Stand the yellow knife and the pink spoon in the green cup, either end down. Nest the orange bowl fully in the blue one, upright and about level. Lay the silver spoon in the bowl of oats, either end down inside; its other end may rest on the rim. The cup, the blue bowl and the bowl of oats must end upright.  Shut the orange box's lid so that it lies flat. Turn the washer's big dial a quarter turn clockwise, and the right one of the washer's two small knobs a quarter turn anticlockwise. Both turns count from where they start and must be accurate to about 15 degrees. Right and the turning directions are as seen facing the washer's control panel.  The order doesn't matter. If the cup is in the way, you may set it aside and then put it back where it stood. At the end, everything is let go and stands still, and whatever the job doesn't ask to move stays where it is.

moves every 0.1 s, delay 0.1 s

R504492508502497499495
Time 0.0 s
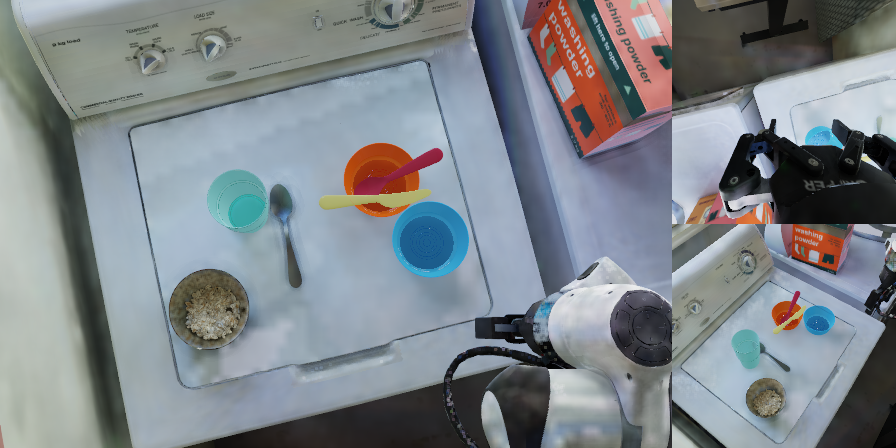C581 R562750250492600500400492502088e570656133

R507485516504494497495
R514470531509488494487
R521459544512483491491
R524452553514480489483
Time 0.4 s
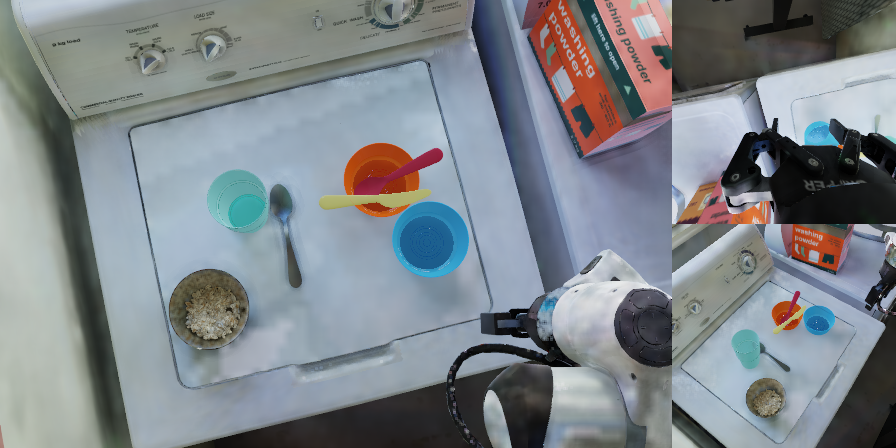C581 R564744255495600506400495493074e570656133

R526450557514479489491
R527450559514478489483
R528451561514478488490
R529454564514478488481
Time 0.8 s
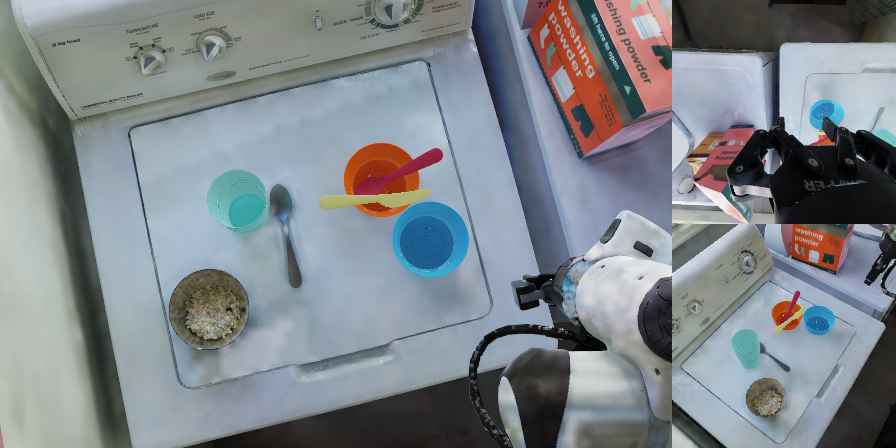C581 R571728270502598522404508473055e569656137

R528456566513479488490
R526465562511483490480
R524473558508486491489
R522478555507488492490
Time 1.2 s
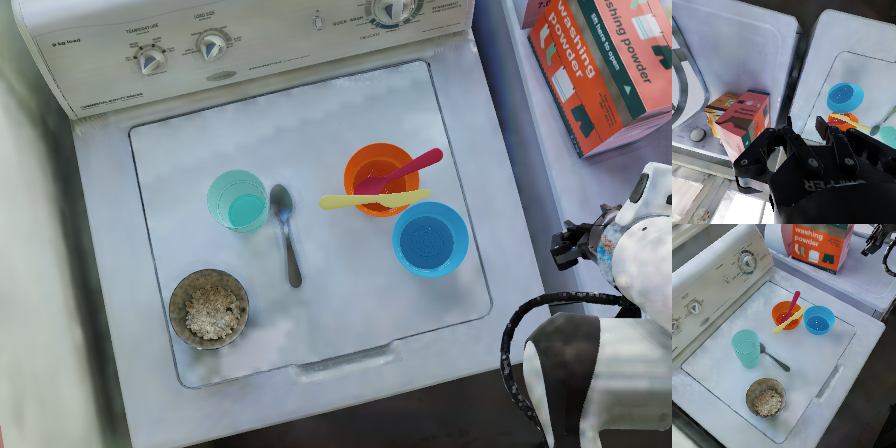C581 R579717286506594535411521459036e569656144

R516486542504491494500
R515489543504493496490
R515490545503494497490
R517490550504493498492
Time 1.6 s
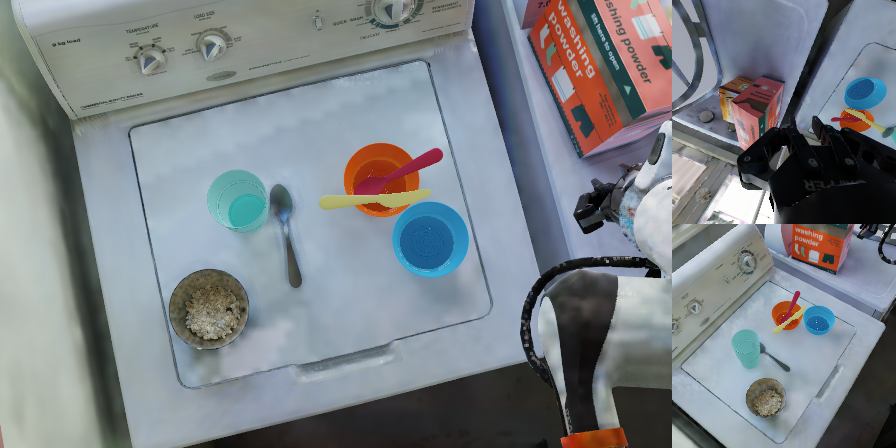C581 R584713297509592539416527454024e569656153

R513492542503495499500
R514496544502496499490
R515499547501497500490
R517500551501497500490
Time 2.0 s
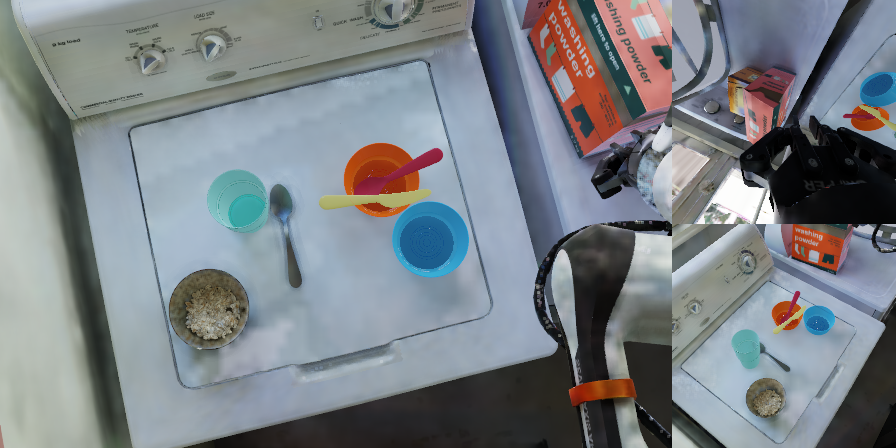C581 R589711308509591541418530452017e568659163

R515501543
R516503543500498500491
R516504544499498500491
R518503548499498501490
